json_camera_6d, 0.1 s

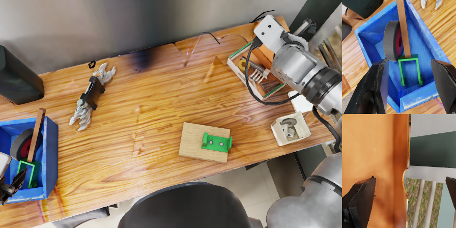R 292 -182 660, 39 -52 76, 48 -59 -65, 77. L -322 107 565, 3 -36 93, 90 41 13, 46. Camera 698, 0 -31 -95
{"right": {"position": [0.292, -0.182, 0.660], "rotation": [-0.783, -0.622, -0.019, 0.484, -0.589, -0.647], "gripper": 0.077}, "left": {"position": [-0.322, 0.107, 0.565], "rotation": [0.427, -0.837, -0.342, 0.904, 0.408, 0.129], "gripper": 0.046}}

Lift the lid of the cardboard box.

{"right": {"position": [0.300, -0.177, 0.655], "rotation": [-0.764, -0.644, -0.041, 0.534, -0.595, -0.600], "gripper": 0.077}, "left": {"position": [-0.322, 0.107, 0.565], "rotation": [0.427, -0.837, -0.342, 0.904, 0.408, 0.129], "gripper": 0.046}}
